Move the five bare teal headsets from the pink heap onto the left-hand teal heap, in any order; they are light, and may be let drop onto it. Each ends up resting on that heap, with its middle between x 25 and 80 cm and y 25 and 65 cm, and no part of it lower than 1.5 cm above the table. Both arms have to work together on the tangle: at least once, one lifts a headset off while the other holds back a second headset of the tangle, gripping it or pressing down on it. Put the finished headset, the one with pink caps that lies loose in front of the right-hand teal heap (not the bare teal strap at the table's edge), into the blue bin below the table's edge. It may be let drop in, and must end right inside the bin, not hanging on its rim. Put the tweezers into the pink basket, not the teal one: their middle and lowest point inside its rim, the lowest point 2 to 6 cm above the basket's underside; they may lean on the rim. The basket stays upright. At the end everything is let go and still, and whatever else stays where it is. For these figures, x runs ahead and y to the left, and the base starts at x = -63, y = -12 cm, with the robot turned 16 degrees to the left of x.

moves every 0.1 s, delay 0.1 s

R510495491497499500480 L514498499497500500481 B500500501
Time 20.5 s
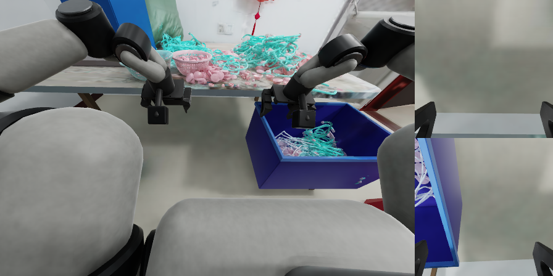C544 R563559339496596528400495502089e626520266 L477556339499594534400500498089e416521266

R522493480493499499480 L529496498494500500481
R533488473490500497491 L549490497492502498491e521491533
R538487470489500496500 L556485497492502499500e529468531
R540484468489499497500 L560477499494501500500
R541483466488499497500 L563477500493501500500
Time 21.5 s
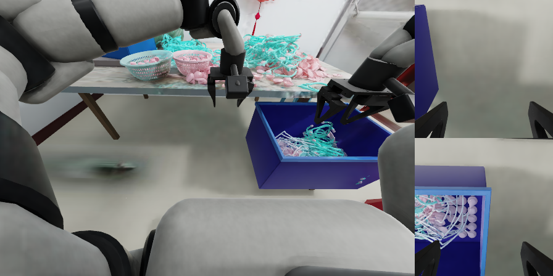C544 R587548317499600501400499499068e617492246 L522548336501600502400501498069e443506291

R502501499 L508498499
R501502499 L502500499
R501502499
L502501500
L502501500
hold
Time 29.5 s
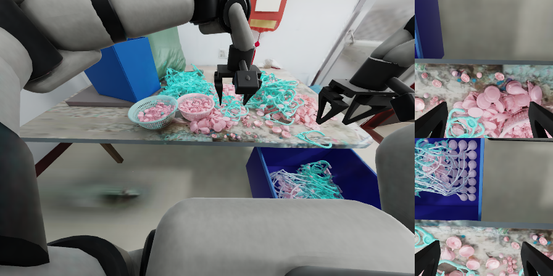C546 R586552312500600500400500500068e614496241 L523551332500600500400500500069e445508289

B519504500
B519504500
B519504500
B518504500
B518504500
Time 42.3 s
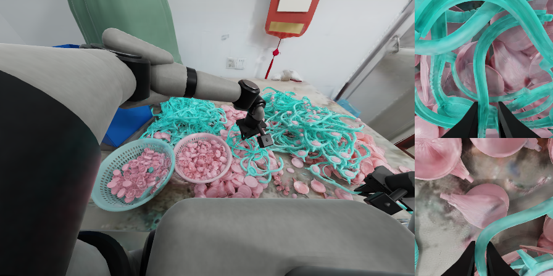C546 R626602295495598521452479585009e604495229 L541597352497599513406502467016e464516310

R491500482488500511491 L502493509500501504490
R490503476489500508491 L506492511501501503490
R490502476492500506491 L508491512501501504490
R488498472496500503491 L507490511500501504490
R487496466 L507489509
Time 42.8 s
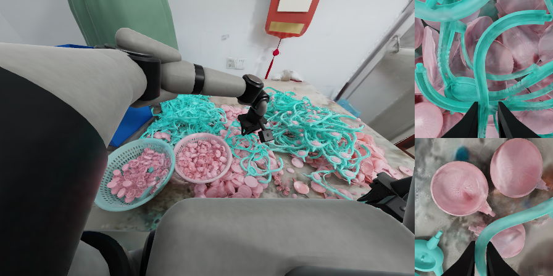C546 R622603286481598505455487588009e604495231 L542594357491599513406496467016e468516311

R488484468 L503482504501500502490
R492470477 L501474502
R494464481 L500467501
R495464483 L499467500
R498478492 L498481499
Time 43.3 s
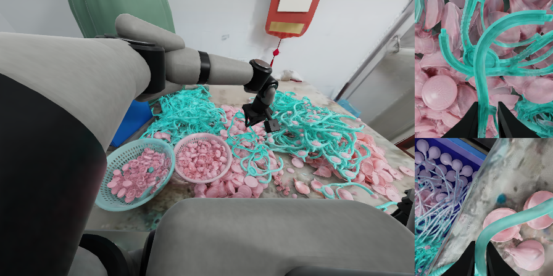C546 R616593271480598503455488589009e595489221 L544584360490598516406495467016e471513310

R500492498 L498492499e502491497
R499498500 L499498497e502494498
R498498500 L500498498
R499498500 L501498499
R499498500 L501498499
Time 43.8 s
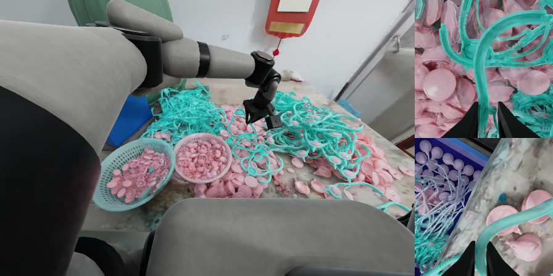C546 R617590270481598504456488589009e591487218 L544581359489598515406494467016e470510309

R499498500
L501498499
hold
hold
R508497488498501499491 L489492508500500499490
R516496475496503497491 L477484516500499498490
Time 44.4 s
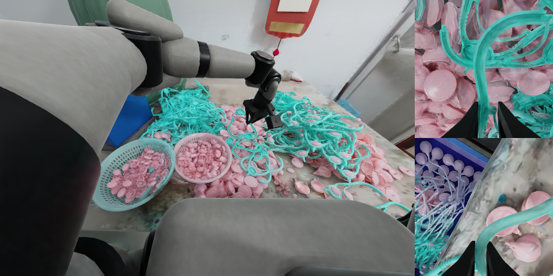C546 R616589269480598503455488589009e591487218 L544580359489598515405494468016e469510309

R528494459493505494491 L460480529501496497490
R534493448490506493491 L450482535502494497490
R536492445489507492491 L444489538502494497490
R534493446490507492491 L442494540502495497490
R532494446490507493491 L443498539502495497490
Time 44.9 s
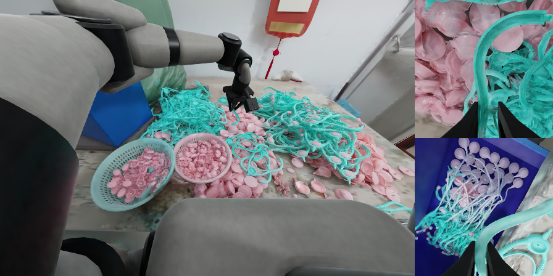C546 R631586249491599491462505592009e588486216 L524572373494598517407501464016e459508307

R532494447490506494491 L443502537501495497490
R528502455492505495491 L444502536501496497490
R523511462494504496491 L442502538502495497490
R517525475496502497491 L442505537501495497490
R516533485499501498491 L444509534501495497490
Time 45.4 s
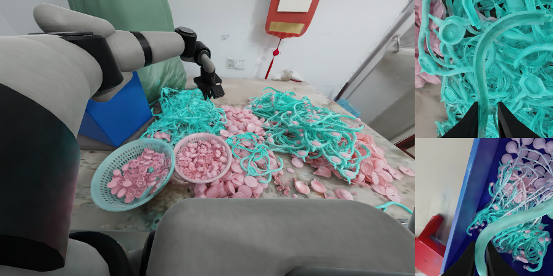C546 R645588224498597475472524593009e590488216 L496570393500598520410508458016e453512307

R511541489 L456517527501496497490
R511543492 L471524520500497497490
R509535497 L484526512
R508525499 L492525506499499499490
R506512501501499499525 L496516501499499500519e496511502
